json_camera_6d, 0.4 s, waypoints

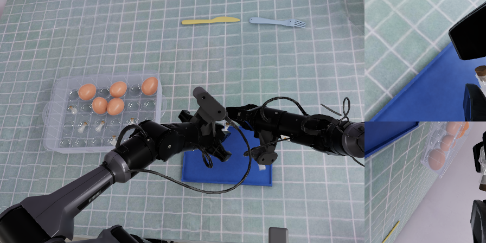R 109 -18 802, -75 -21 63, -62 -12 -78, 0. L 90 24 805, 63 -4 78, 62 63 -47, 17. Camera 863, -21 -38 -90
{"right": {"position": [0.109, -0.018, 0.802], "rotation": [-0.233, 0.972, 0.039, -0.616, -0.116, -0.779], "gripper": 0.000}, "left": {"position": [0.090, 0.024, 0.805], "rotation": [0.474, -0.775, -0.418, 0.619, 0.631, -0.468], "gripper": 0.017}}

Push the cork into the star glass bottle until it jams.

{"right": {"position": [0.106, 0.002, 0.805], "rotation": [-0.213, 0.977, 0.031, -0.617, -0.110, -0.779], "gripper": 0.000}, "left": {"position": [0.092, 0.019, 0.804], "rotation": [0.474, -0.774, -0.421, 0.619, 0.632, -0.465], "gripper": 0.011}}
